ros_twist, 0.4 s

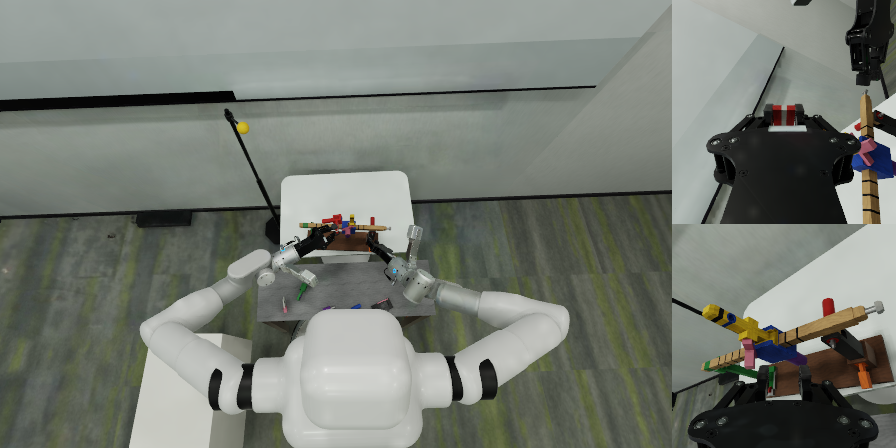R 421 -112 242, 74 40 -54, -5 -77 -64, 25. L 431 25 348, 47 -88 4, -35 -23 -91, 21. Camera 37 14 1368, 38 0 -93, -4 -100 -2

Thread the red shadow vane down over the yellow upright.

right_twist: {linear: {x: 0.000, y: 0.000, z: 0.000}, angular: {x: 0.00, y: 0.00, z: 0.00}}
right_gripper: {position: 0.026}
left_twist: {linear: {x: 0.056, y: -0.062, z: 0.028}, angular: {x: 0.36, y: -0.59, z: -0.08}}
left_gripper: {position: 0.000}
